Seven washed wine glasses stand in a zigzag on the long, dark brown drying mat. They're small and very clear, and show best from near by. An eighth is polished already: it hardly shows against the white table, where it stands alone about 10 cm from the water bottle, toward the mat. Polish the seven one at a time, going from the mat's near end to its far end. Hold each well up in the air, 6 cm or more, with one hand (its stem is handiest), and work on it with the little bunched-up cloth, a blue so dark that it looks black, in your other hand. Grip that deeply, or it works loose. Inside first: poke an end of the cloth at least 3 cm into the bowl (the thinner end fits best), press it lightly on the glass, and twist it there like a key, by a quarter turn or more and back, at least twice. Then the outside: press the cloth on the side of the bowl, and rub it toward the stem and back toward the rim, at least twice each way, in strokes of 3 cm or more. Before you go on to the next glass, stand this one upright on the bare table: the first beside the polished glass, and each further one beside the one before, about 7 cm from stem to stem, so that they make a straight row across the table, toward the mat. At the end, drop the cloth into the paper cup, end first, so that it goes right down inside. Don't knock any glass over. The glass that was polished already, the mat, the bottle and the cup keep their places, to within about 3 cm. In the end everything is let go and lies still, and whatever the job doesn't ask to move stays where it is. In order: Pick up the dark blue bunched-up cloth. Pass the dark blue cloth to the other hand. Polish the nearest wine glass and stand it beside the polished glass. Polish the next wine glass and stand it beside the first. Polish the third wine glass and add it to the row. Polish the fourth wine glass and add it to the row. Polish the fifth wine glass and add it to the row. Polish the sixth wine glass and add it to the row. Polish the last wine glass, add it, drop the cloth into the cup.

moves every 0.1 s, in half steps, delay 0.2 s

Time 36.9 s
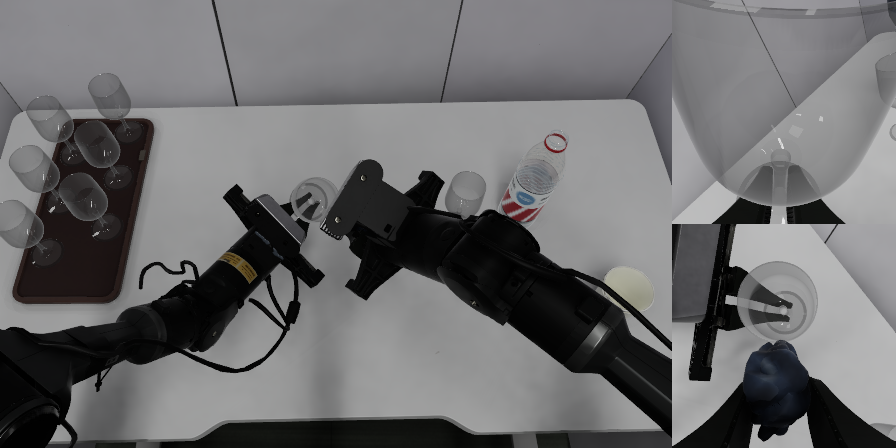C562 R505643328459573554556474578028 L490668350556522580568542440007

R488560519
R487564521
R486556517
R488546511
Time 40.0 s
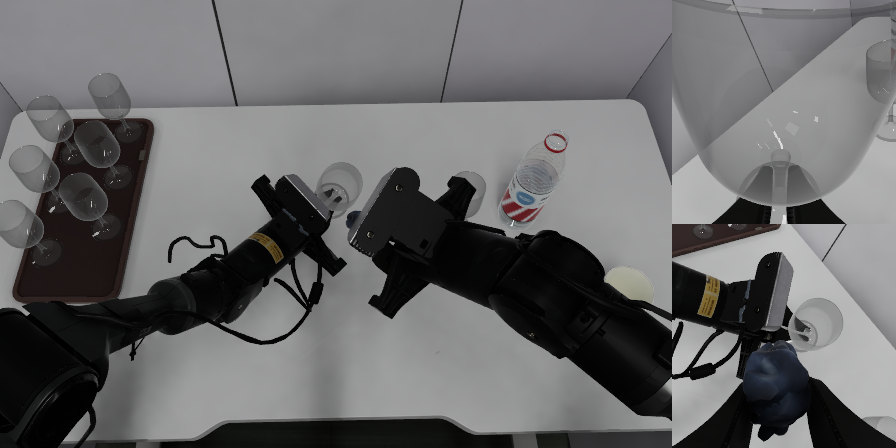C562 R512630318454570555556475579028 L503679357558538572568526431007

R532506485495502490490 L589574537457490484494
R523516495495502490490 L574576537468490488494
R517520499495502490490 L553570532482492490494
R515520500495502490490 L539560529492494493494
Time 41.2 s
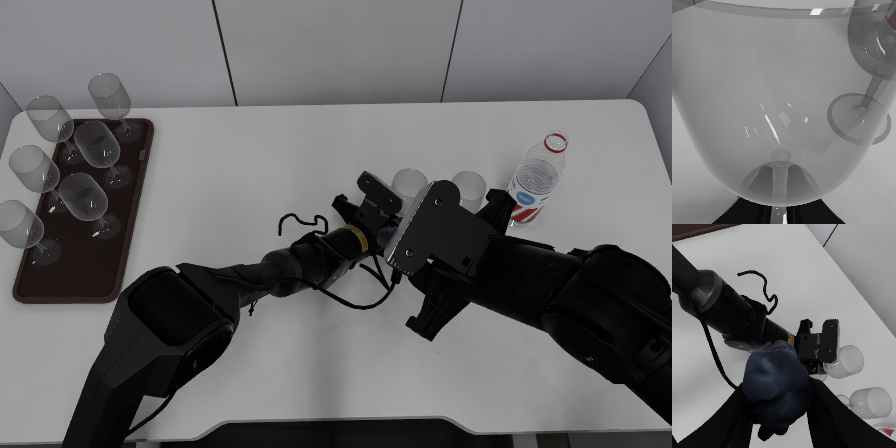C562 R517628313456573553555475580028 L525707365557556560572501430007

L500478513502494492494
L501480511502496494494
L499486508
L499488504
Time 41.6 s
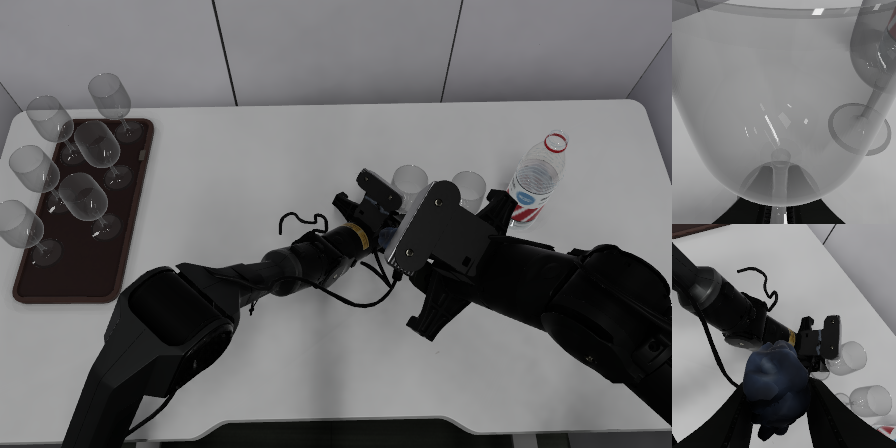C562 R517629313457573553555475579028 L525706366558554561573500432007

L497492503
L497494503
hold
hold
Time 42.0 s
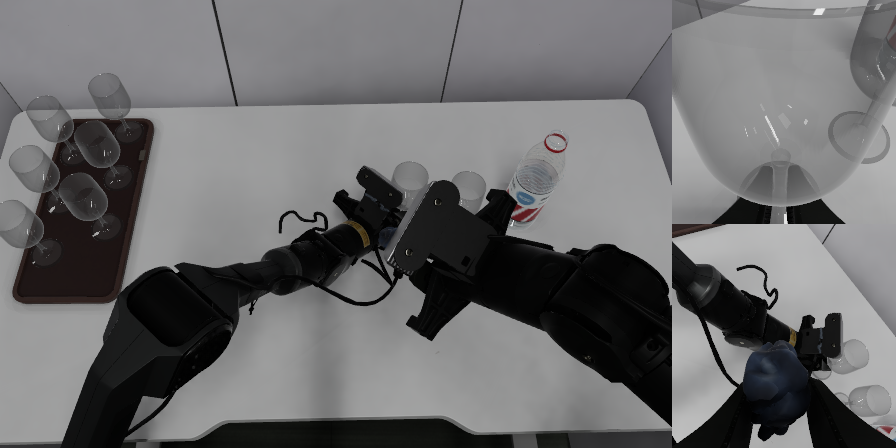C562 R517629313457573553555475579028 L525704366558553562573500432007

hold
L504504499
L509508499
L517514499
L526524498
L530536493
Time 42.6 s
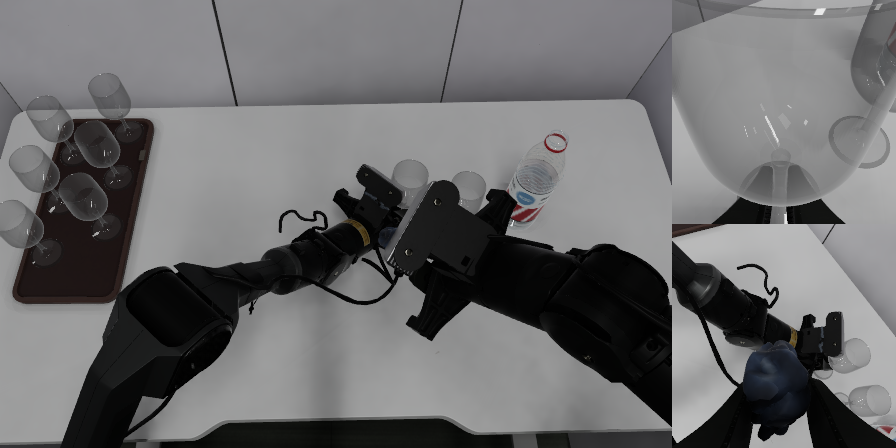C562 R517629313457573553555475579028 L526703367558552563574499433007

L529542488
L520542490
L513538492
L508528494
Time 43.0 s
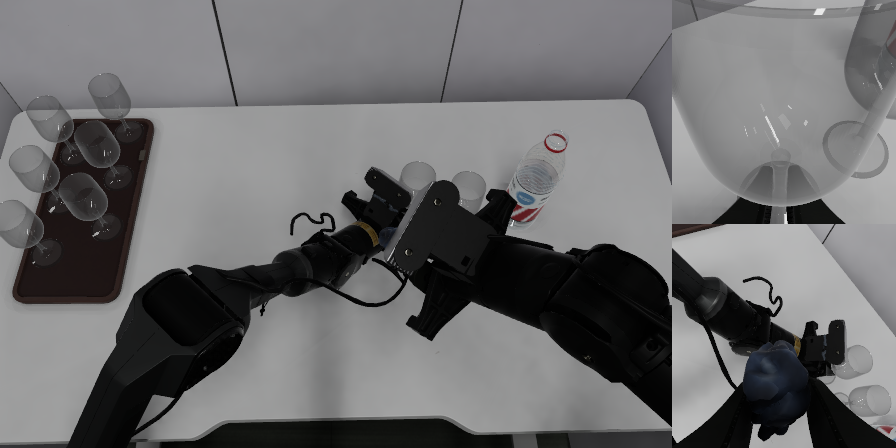C562 R517629313457573553555475579028 L529707367558552563574499433007

L506524494
L506518494
L506514494
L506514494
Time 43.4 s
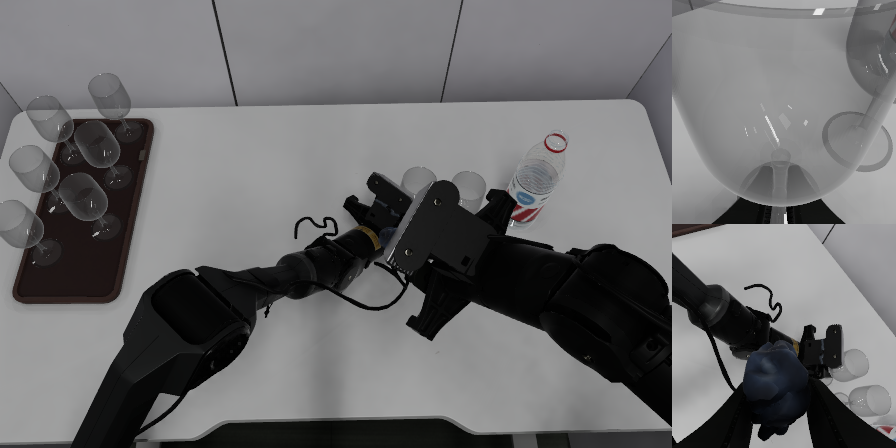C562 R517629313457573553555475579028 L530709367558552563574499433007

L506514494
L504512493
L504510495
L501510496
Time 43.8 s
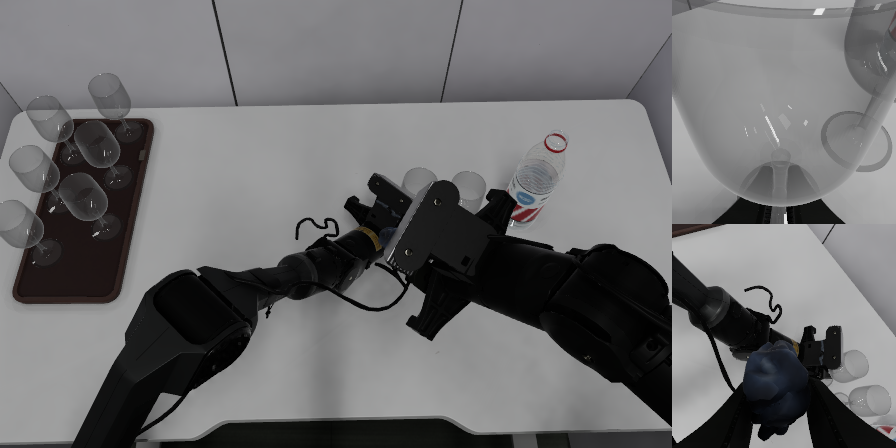C562 R517629313457573553555475579028 L530710367558552563574499432007

L499510496
L499510496
L499508496
L497508497
L497508497
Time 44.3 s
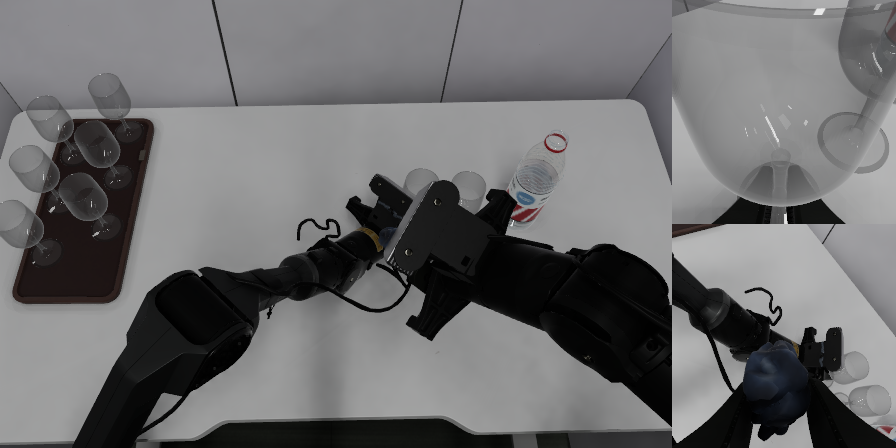C562 R517629313457573553555475579028 L531710367558552563573499432007

L499508497
L499508497
L499506497
L499506497
L499506497
L499506497
L499506497
L499506497
L499504497
L499504497
L499504497
L499504497
L499504497
L499504497500500500530
L499504497500500500530
L500500500500500500520
L502484507
L503476509
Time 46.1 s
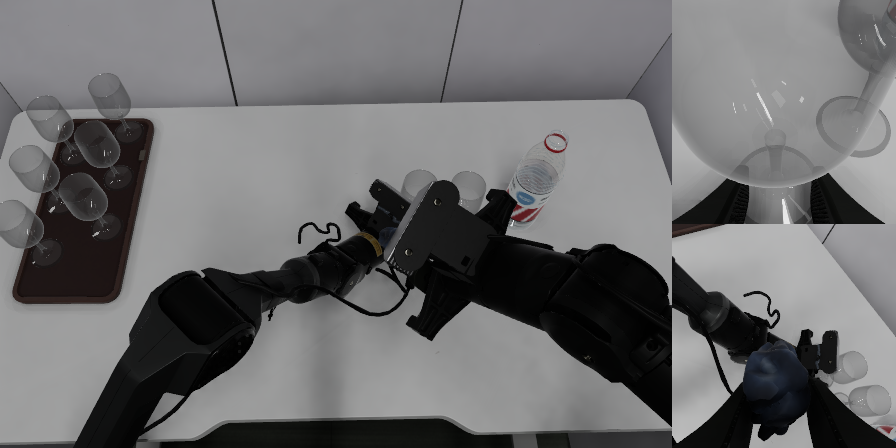C562 R517629313457573553555475579028 L530714365557555561573499432035

L503478509
L503478509
L501478509
L502480507
L496484501
L489488494
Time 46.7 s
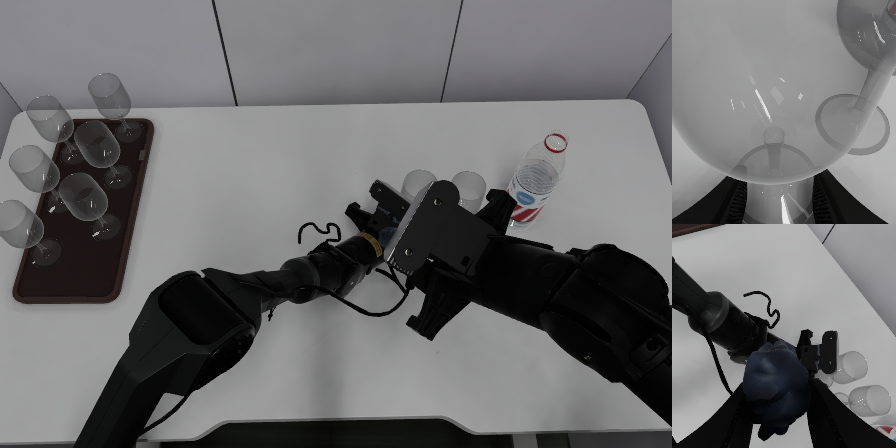C562 R517629313457573553555475579027 L530712365558554561573499432035

L473486474
L457486457
L437480442
L425474432
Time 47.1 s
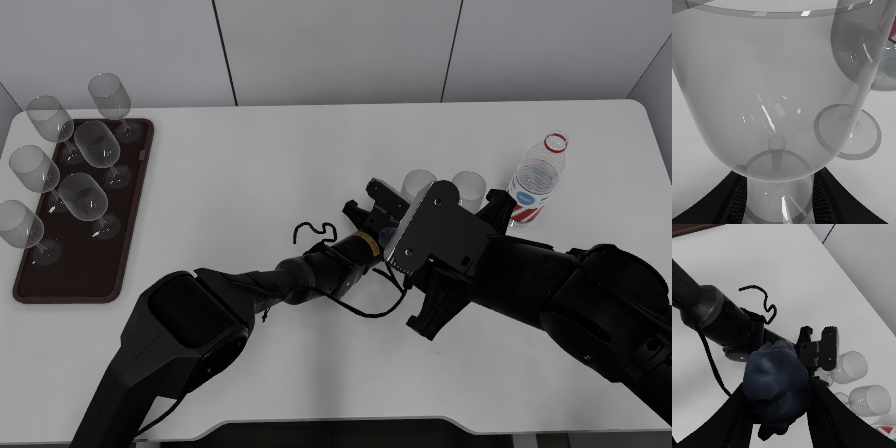C562 R517629313457573553555475579027 L527708363558552562573499432035

L398478452501490498500
L373484476501484498500
L353492501501476498500
L343498510501472498500
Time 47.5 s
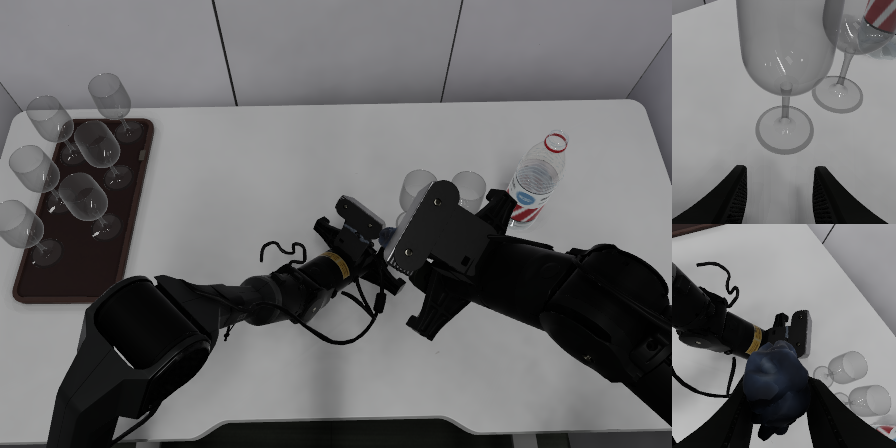C562 R517629313457573553555475579027 L513703354556552564575499434035

L345498513503470497500
L345498513503468497500
L346498514503466499500
L346496514503466499500
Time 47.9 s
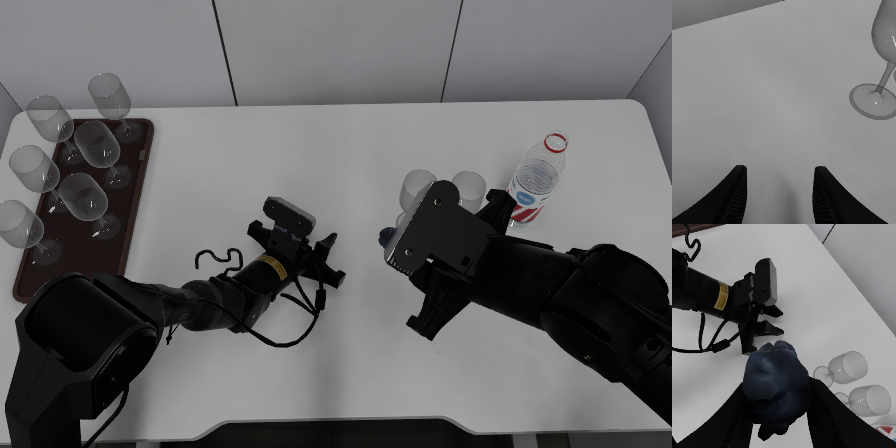C562 R517629313457573553555475579027 L487701356545550574586499449035

L344498507501466498500
L344498502501464498500
L346498490501464498500
L347498480500464500500
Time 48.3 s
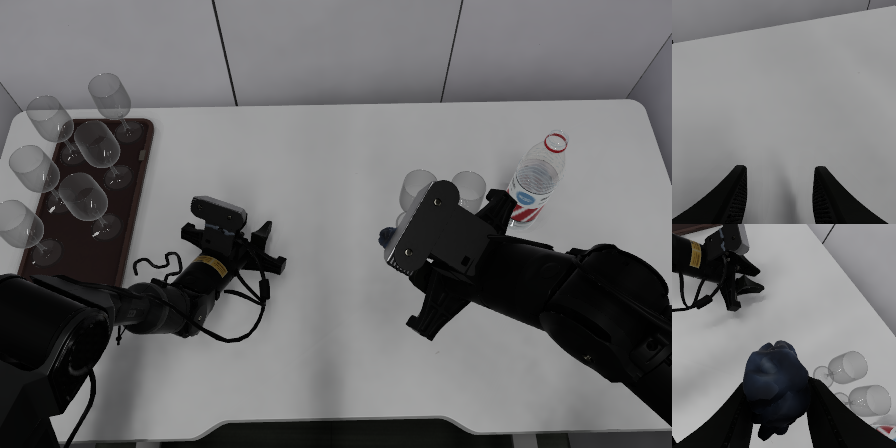C562 R517629313457573553555475579027 L460699359529548583595499468035

L349498468500462500500
L351498460500462500500
L354498451503462499500
L355498443503460499500
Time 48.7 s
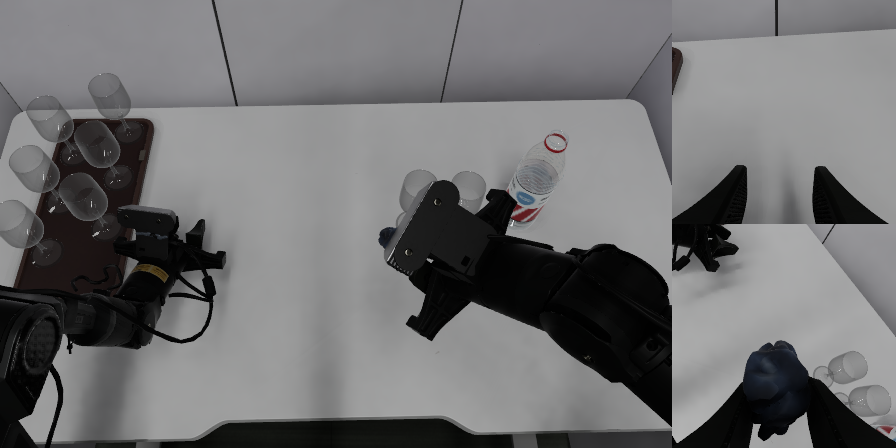C562 R517629313457573553555475579027 L435697356509547588599500489035

L360498432503460499500
L367498424501458498500
L375498413501458498500
L379498406501458498500
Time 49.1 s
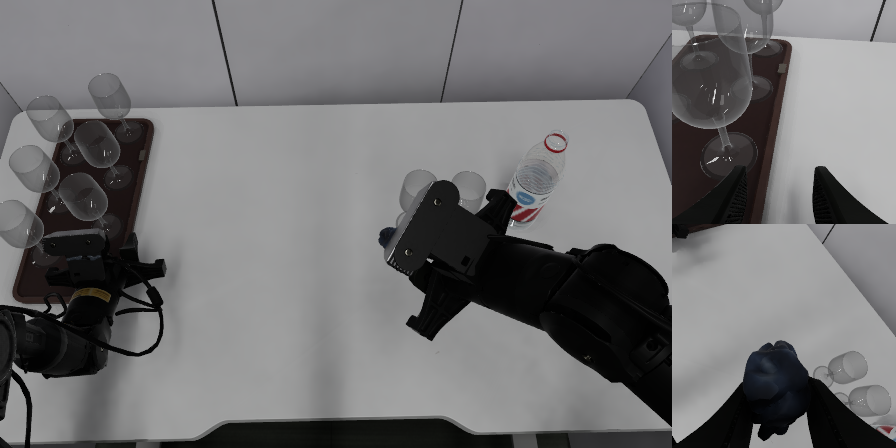C562 R517629313457573553555475579027 L410696347488545589599500514035

L394506426502462501500
L412514446500468500500
L445518480501482498500
L471526499497492497500
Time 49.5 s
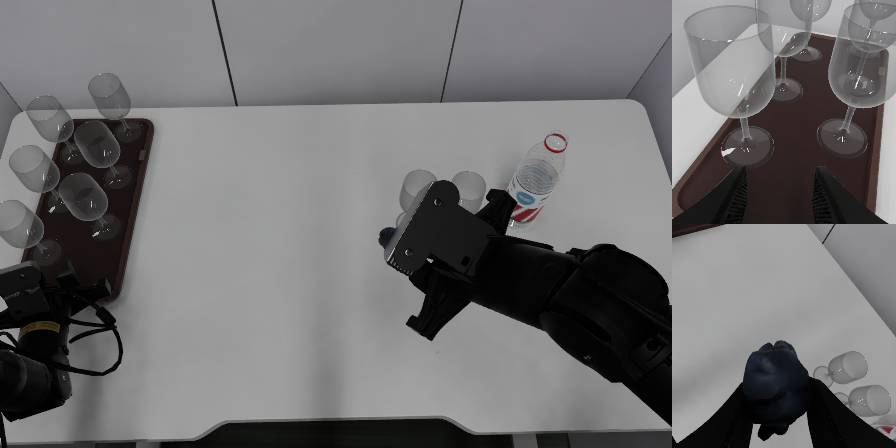C562 R517629313457573553555475579027 L391694335467542585593500536035

L488524505
L497516503
L501514498
L501514496
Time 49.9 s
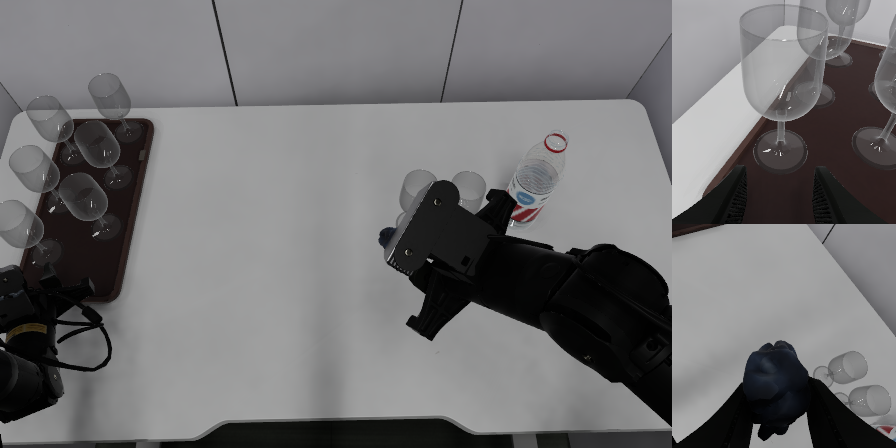C562 R517629313457573553555475579027 L386696336464542583592500540035

L501514496
L501514496
L503510497
L503506499
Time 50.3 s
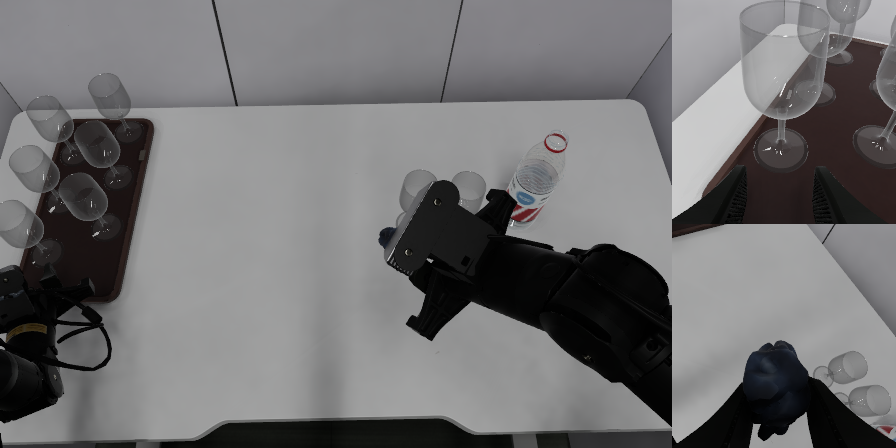C562 R517629313457573553555475579027 L386697335464543583592499540035

hold
hold
hold
hold
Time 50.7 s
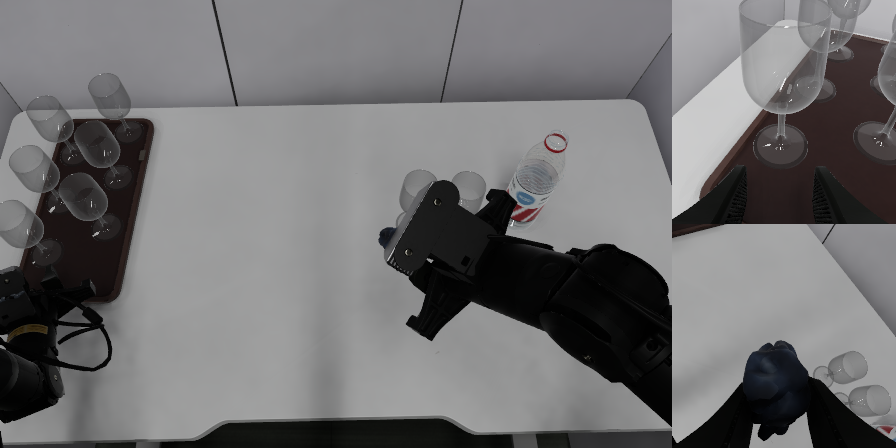C562 R517629313457573553555475579027 L387697335465544583592499540035

L495506509
L492512518
L480524544
L472530562
L470532568
L471532564
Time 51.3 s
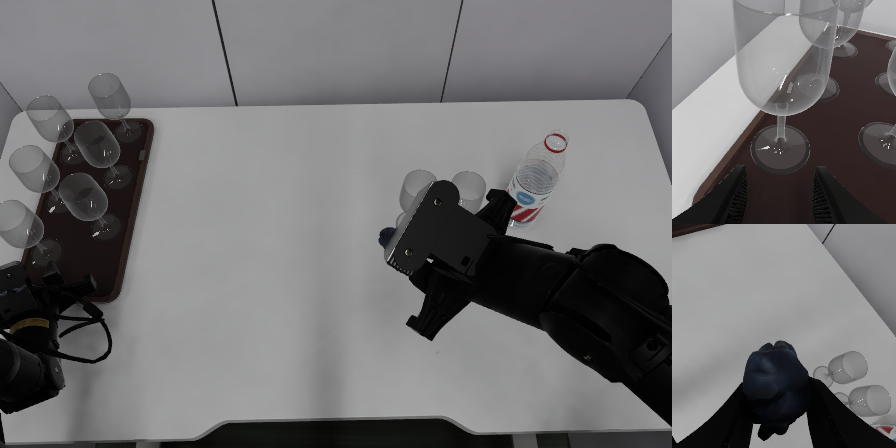C562 R517629313457573553555475579027 L384701341465544583592499540035

L478528550
L484524537
L491516522
L494512513
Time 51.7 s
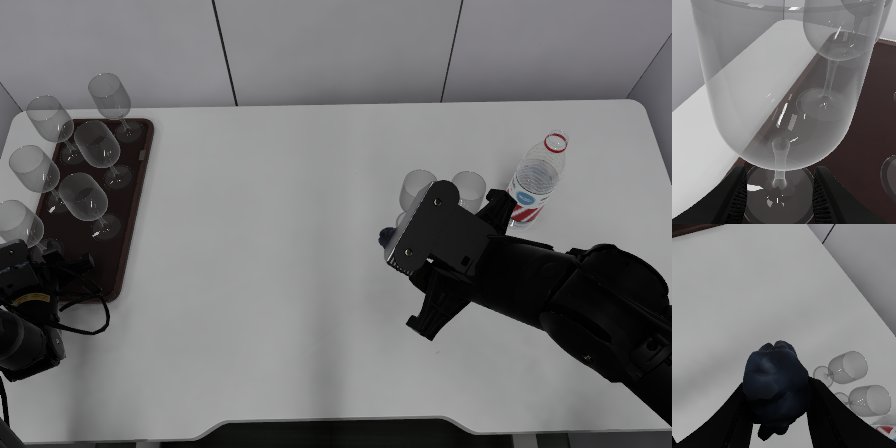C562 R517629313457573553555475579027 L380705350464542583592499540035

L498510506
L499508502
L500506500
hold
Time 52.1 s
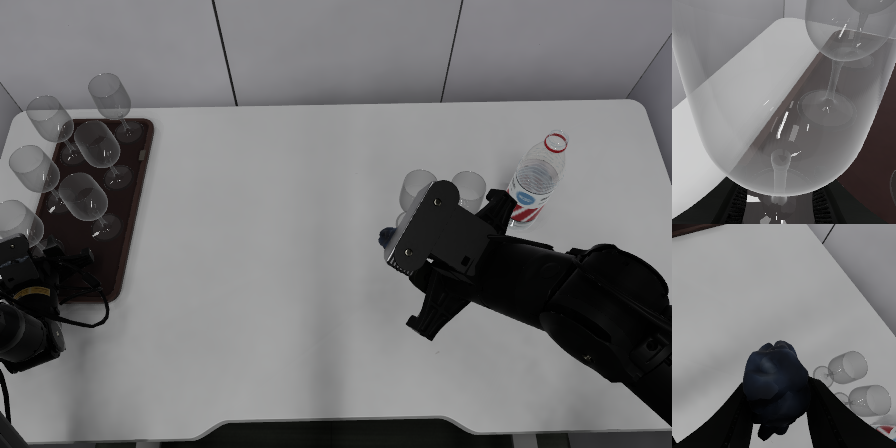C562 R517629313457573553555475579027 L379707352464543583592499540035

hold
hold
hold
hold
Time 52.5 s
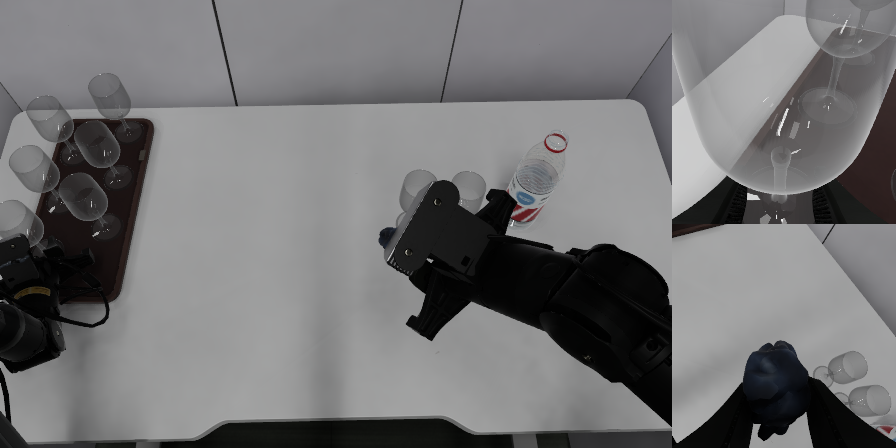C562 R517629313457573553555475579027 L379707352465544583592499540035

hold
hold
L499498502500500500465
L499498502500500500465
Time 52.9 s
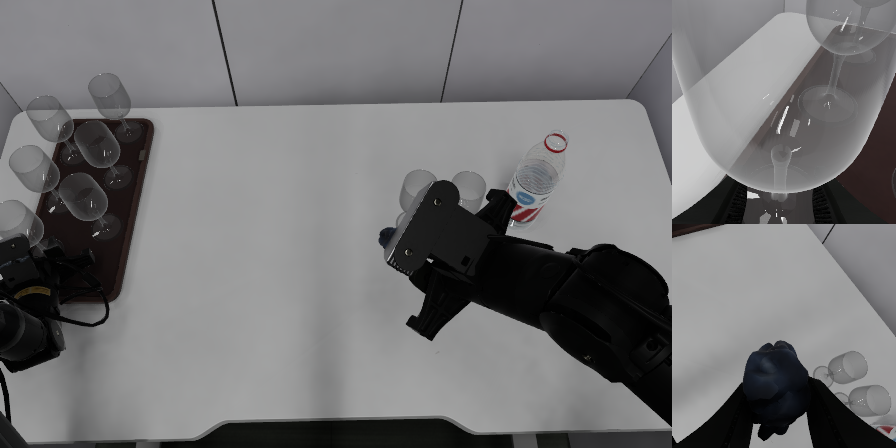C562 R517629313457573553555475579027 L379707352465544583592499540035

L500498500500500500480
L500498500500500500494
L500498500500500500494
L500498500502500501494
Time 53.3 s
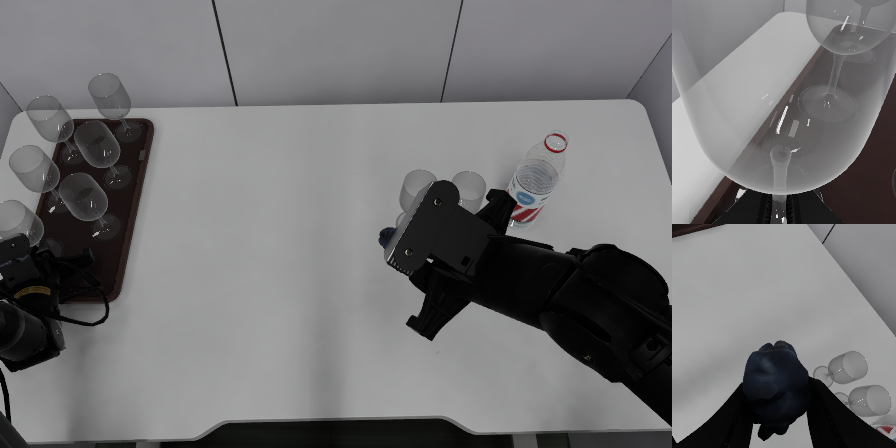C562 R517629313457573553555475579027 L379707352465544582592499540007

L501488498
L501480498
L510440476
L519402454
L528378433
L533370424
L538370422497502501494
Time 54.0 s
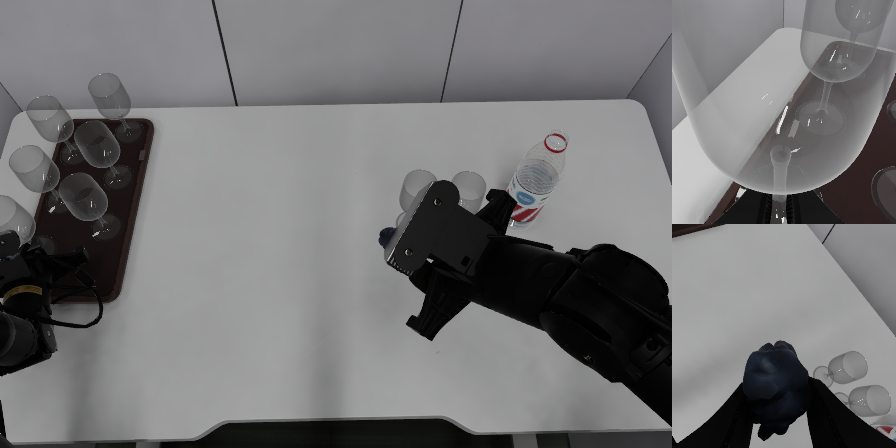C562 R517629313457573553555475579027 L382694347465543583592499540007

L544372424497504503494
L576402474493526517494
L604430523488546530494
L627454562489560541494
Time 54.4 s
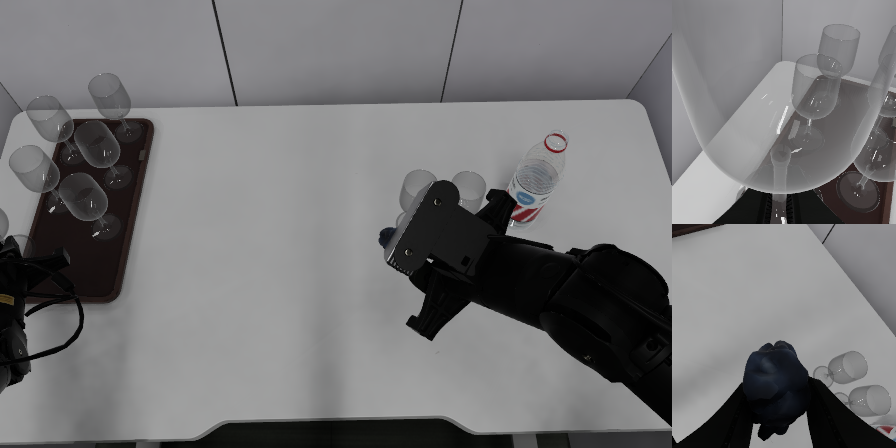C562 R517629313457573553555475579027 L389671336467543584593501537007

L634456575496564545494
L639462570500564544494
L645472566500562544494
R496508505 L651484553503562543494
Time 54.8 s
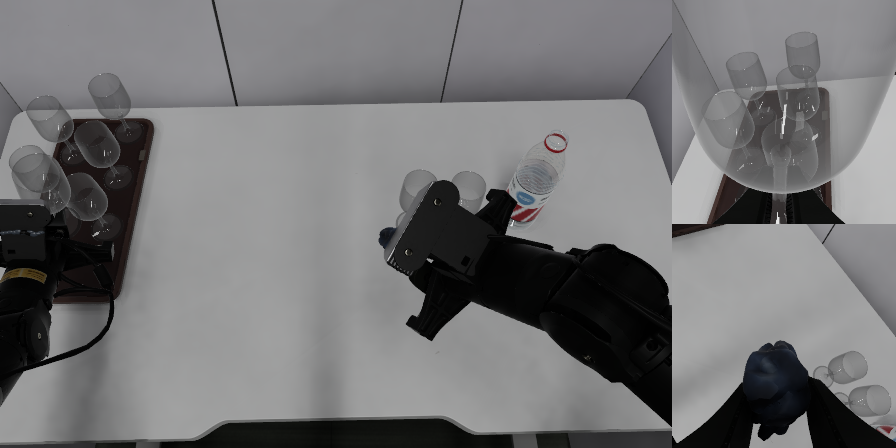C562 R517629313457573553555475579027 L411665347489542590597526500007

R493516510 L656490544507560542494
R483532520 L658496532511560539494
R478546531 L660498524514560540494
R476550534 L661500514517558537494
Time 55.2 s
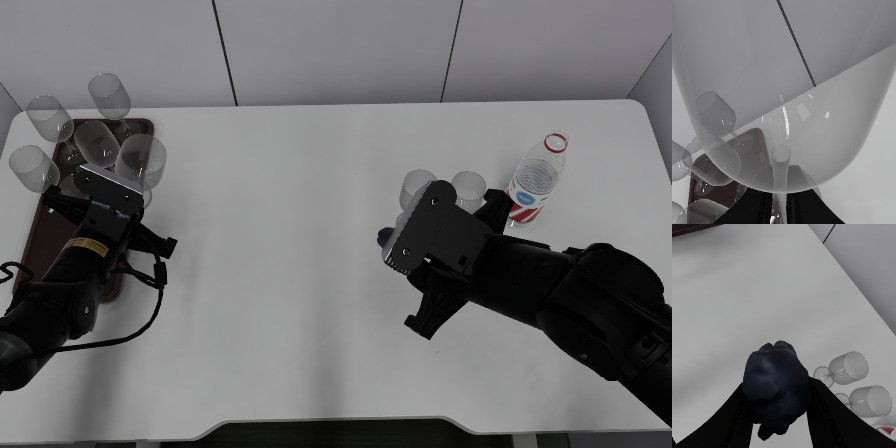C562 R516631314457573553555475580027 L438664354513542590581547466007

R476548534 L664502507522558536494
R481534525 L662506493522556535494
R486524518 L660506484525556533494
R494512513 L643504479525550527494
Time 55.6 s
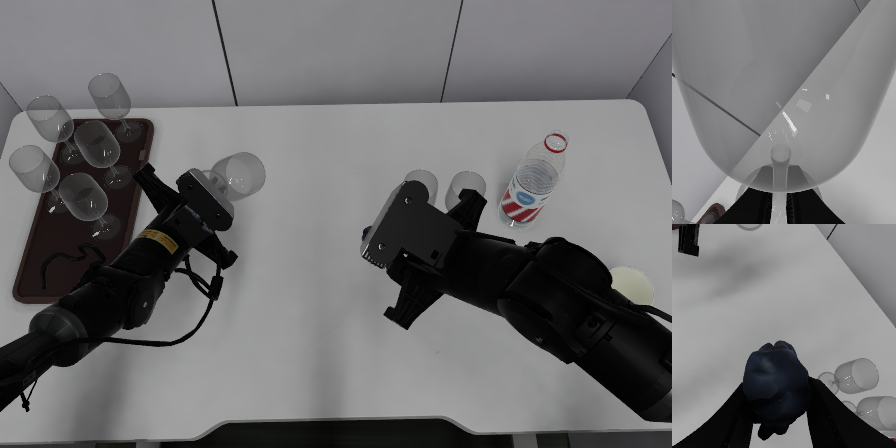C562 R512639319457574553555475580027 L464667354535541584554564446007

R498506508 L626502475522544522494
R501504504 L590496481518532514494
R501504503 L563492489516522509494
R501504503 L535490496511512504494
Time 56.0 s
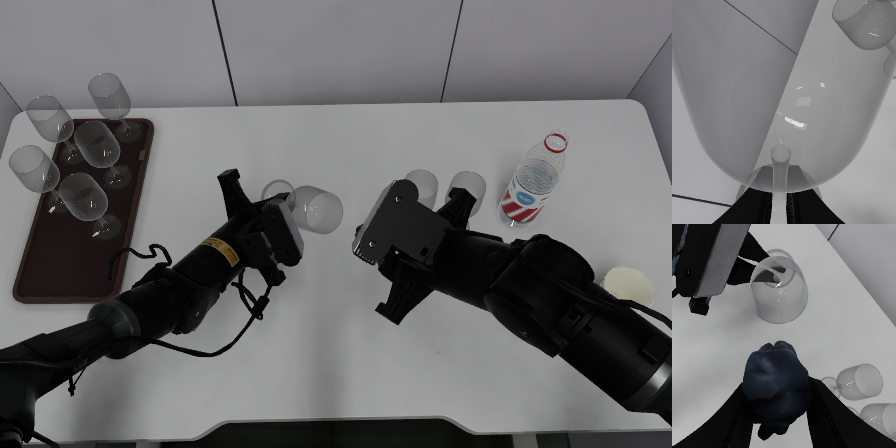C562 R511640320457573553555475580027 L485670350550540576529576441007

R501504503 L520488502508506501494
L511488504507502498494
L509488505505500497494
L510490503505500497494
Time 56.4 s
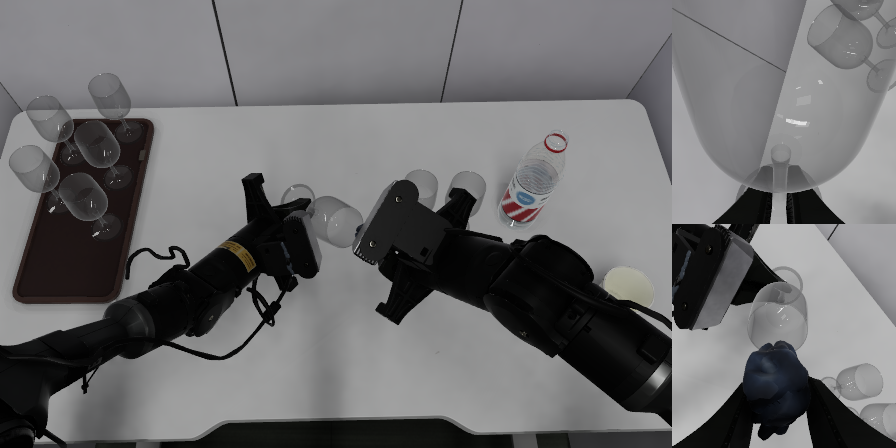C562 R512640321457573553555475579027 L489670349553540575524578442007

L507490504506500496494
L505492504
L501494503
hold
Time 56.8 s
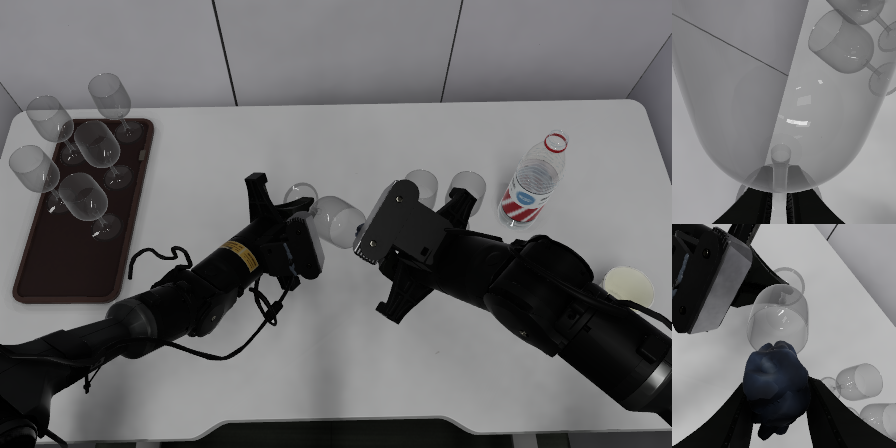C562 R512640321457573553555475579027 L490669349554538576524579444007

hold
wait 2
R489504509
R480510517
R467524531
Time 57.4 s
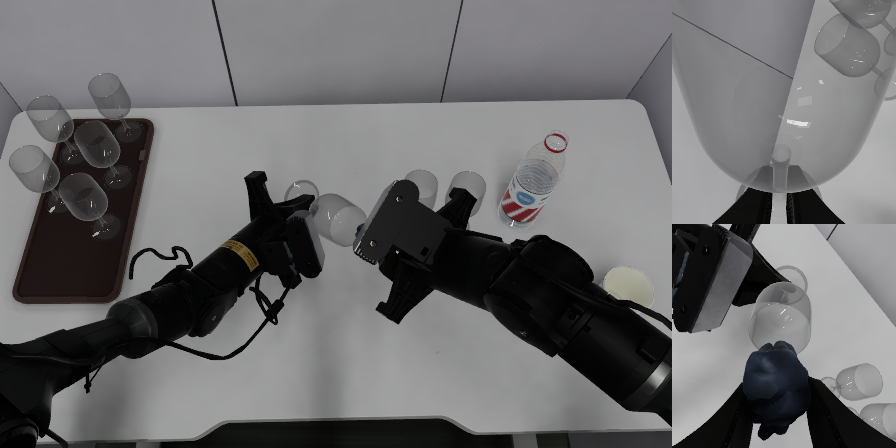C562 R511640321457573553555475579027 L490668350554537576524579444007

R457534543
R462542540
R472546533
R488538517
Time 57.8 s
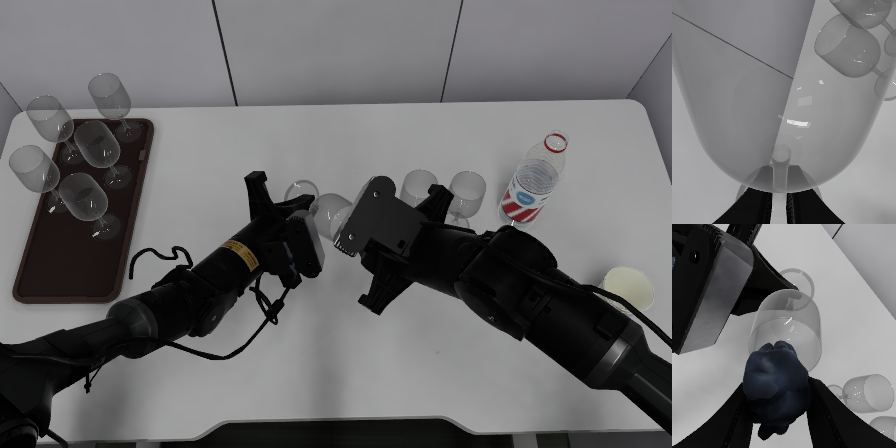C562 R506647326457574552555475580027 L490668350554537576525579444007

R501534504
R504520499
R505514497
R505510497 L499494502
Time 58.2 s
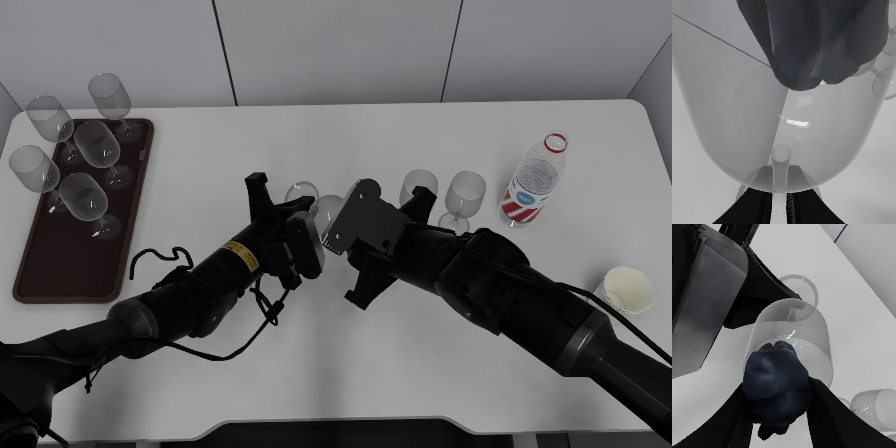C562 R504652328456572553555475580027 L490669349554537576524579444007

R505510497 L499494502
R506508496 L499494502
R506508496 L499496502
R506508496 L499496502
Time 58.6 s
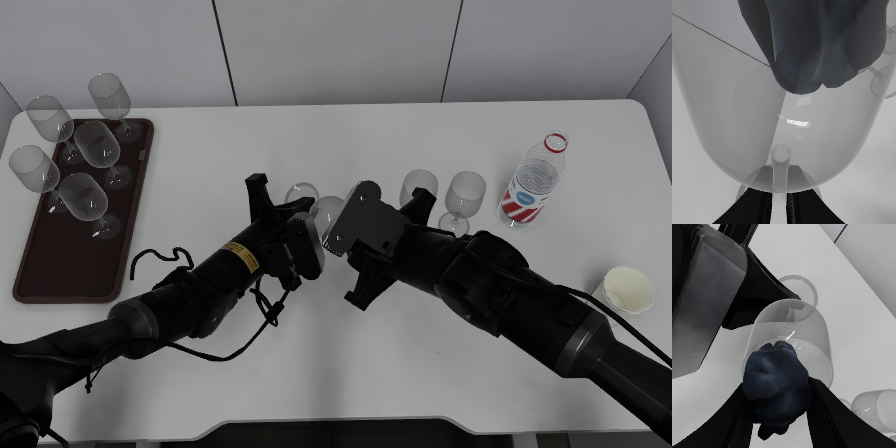C562 R504652328456572554555475579027 L490669349554537576524579444007

R505508497 L499496502
R503508497 L499496502
R503506497 L499496502
R503506497 L499496502
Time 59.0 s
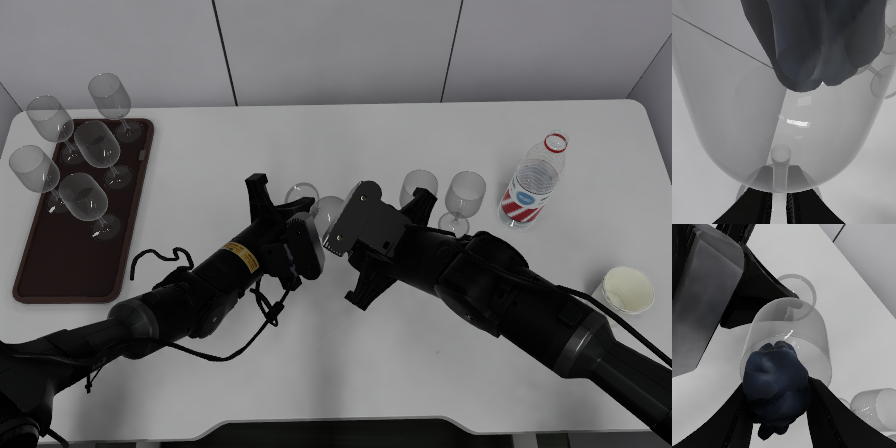C562 R504652328456572554556474579027 L490669349554538575524579443007

R503506497 L501496503
R503504497 L501496503
R501504496 L501496503
R501504498 L501496503
L501496503
L501496503
hold
L499496502
L499496502
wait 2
R501502498481528521490
R501502498463556543490
R501502498448584565490
R499502497438600577490
R497502497433606584490
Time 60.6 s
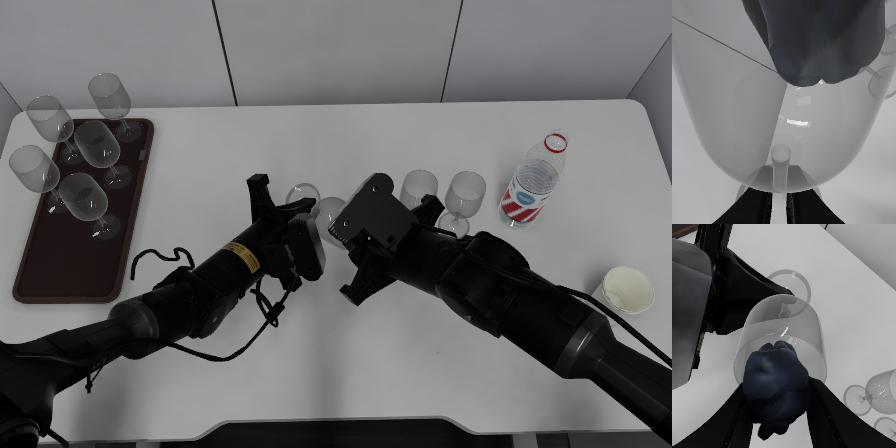C562 R505653328457572554577498564027 L490669349554538575523579443007

R496502494433606585490
R495502496433606585490
R495500496433608585490
R498500499436602580490
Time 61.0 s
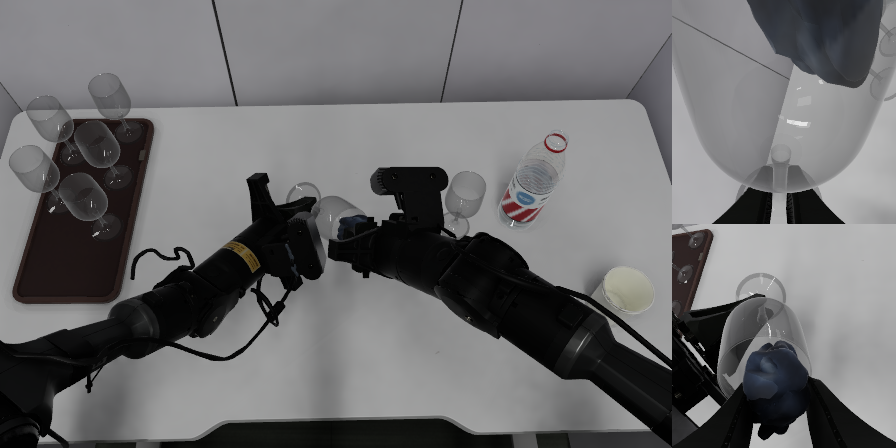C562 R505653328457572554586551501027 L491669349554537575524579444007

R497498501440594575490
R500500500479532525490
R498502499515474480490
R498502499546426443490
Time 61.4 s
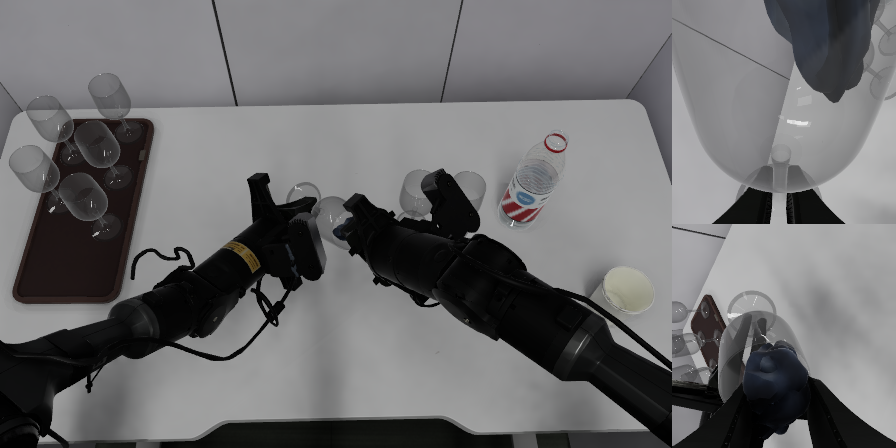C562 R504652328456571555549570447027 L491669349554537575523579444007

R498502499560402425490
R500502500567394416490
R502502501567392415490
R501502503567390415490
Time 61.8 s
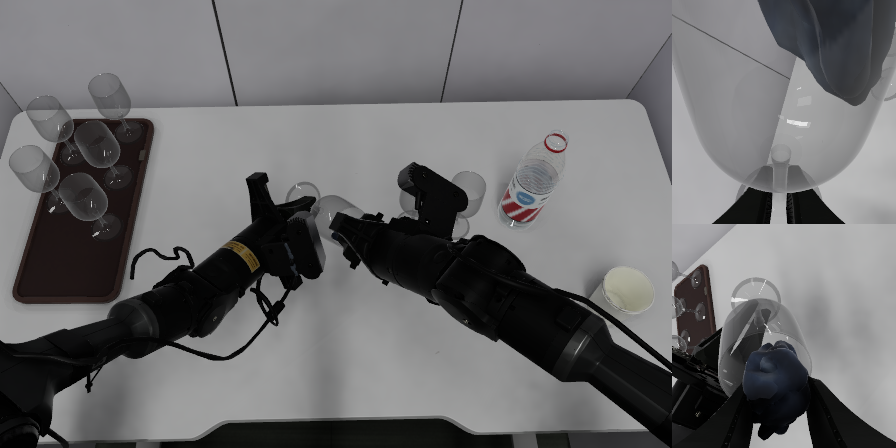C562 R504652327456572554584554498027 L490669349554537575524579444007

R502502501570390413490
R500502500564396420490
R500502500560404425490
R501502498521466473490
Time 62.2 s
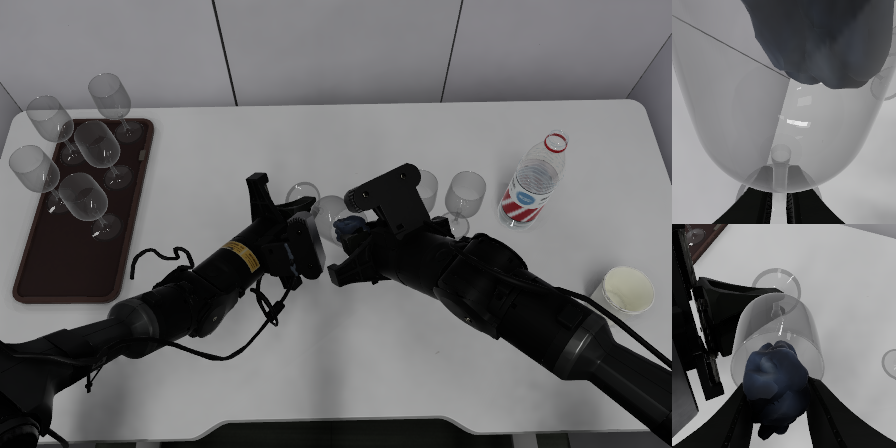C562 R504652328456572554578501562027 L490669349554537575524579444007

R501504498484524518490
R503506497452574556490
R501506496438594575490
R501504498434604582490
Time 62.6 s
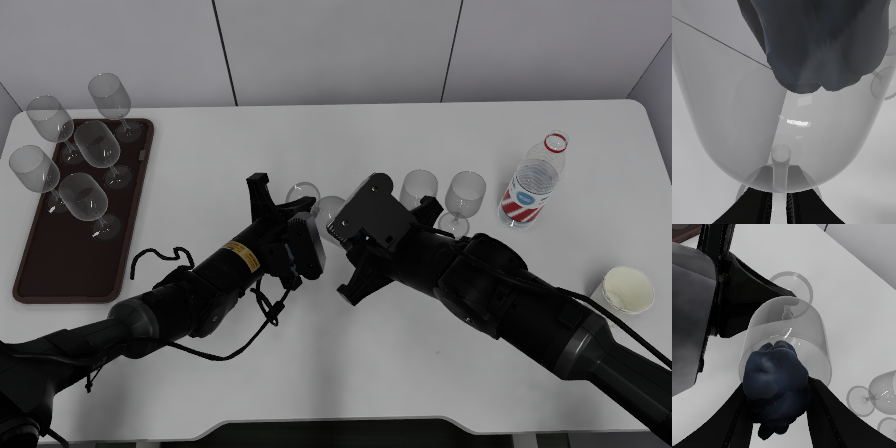C562 R504652328457572554577498564027 L490669349554537575524579444007

R499502497431606585490
R499500497431608585490
R497500497433608585490
R498498499436602580490
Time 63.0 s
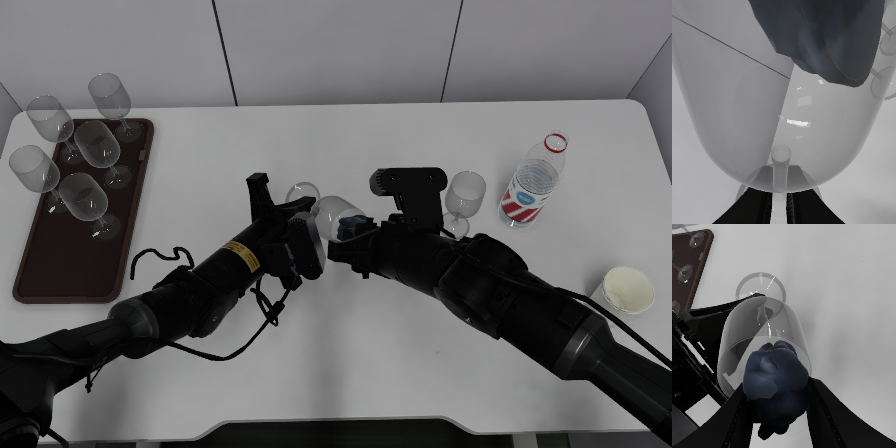C562 R505653328457572554586551502027 L490669349554537575524579444007

R499498502440596575490
R500500500479532525490
R498502499515474480490
R499504497546426441490
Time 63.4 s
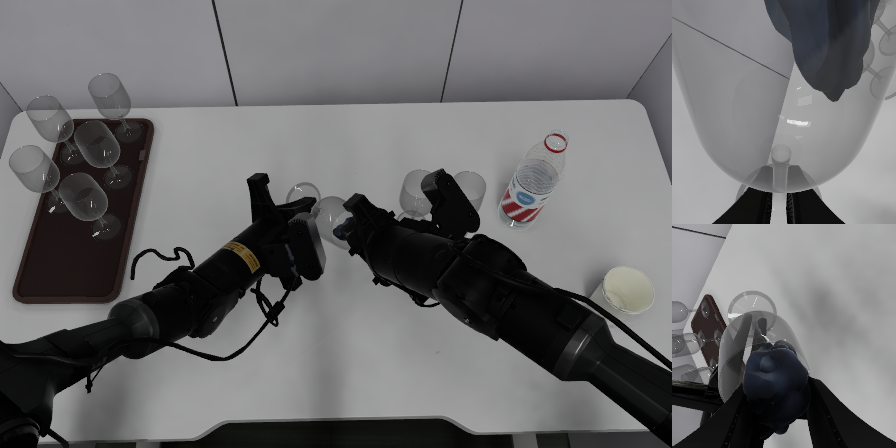C562 R504652328456571555548570447027 L490669349554537575523579444007

R500502500560404425490
R502502501567394416490
R501502503569390415490
R503502503570390413490
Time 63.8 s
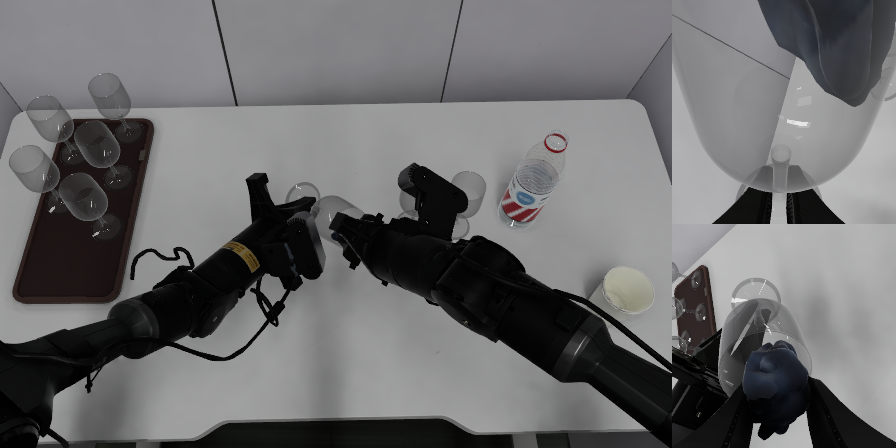C562 R504653327456572554584554497027 L490669349554537575524579443007

R501502503568390413490
R500500500564396420490
R502500501560404425490
R501502498539436450490
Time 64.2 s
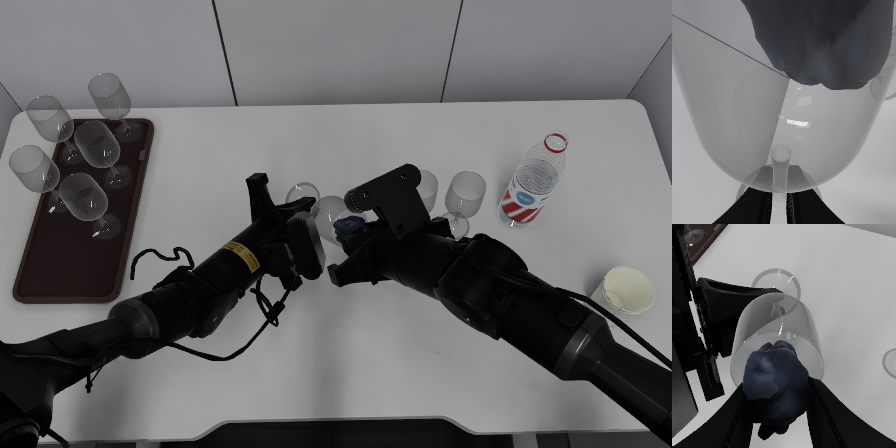C562 R504652328456572554578501562027 L490669349554537575524579444007

R503504499519468475490
R503504499505490491490
R503504499
R502504501
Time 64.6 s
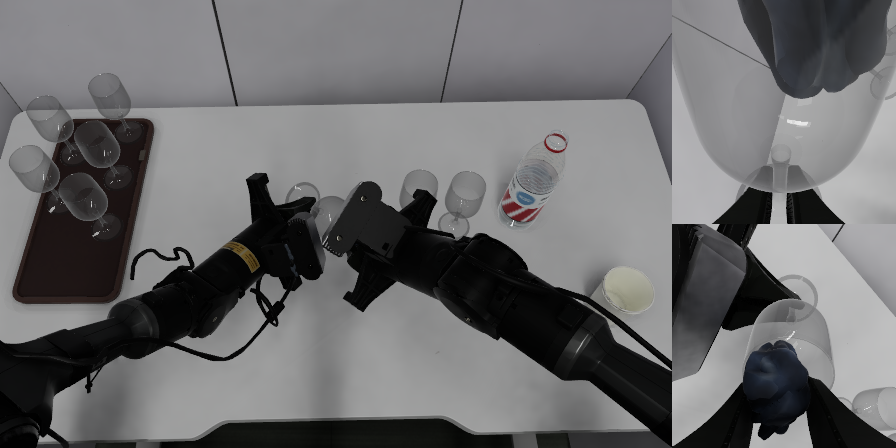C562 R504652328456572554556475579027 L490669349554537575524579444007

R503502499
R503504499
R502504501
hold
